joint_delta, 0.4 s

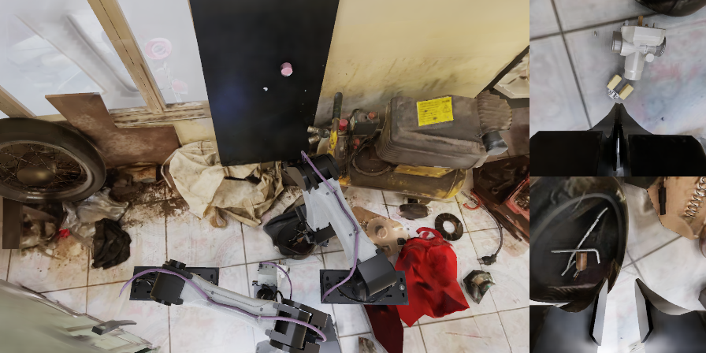R joints 26 181 52 49 22 42, 191 -185 113, 31 -27 -91, -34 -93 15, 33. L joints -107 178 62 22 -34 -106, 0 -3 116, 56 -11 -82, -6 -99 9, 0. Camera -43 20 1324, 36 0 -93, 2 -100 1

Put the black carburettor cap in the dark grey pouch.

R474471494514484444514 L501514489577504617553
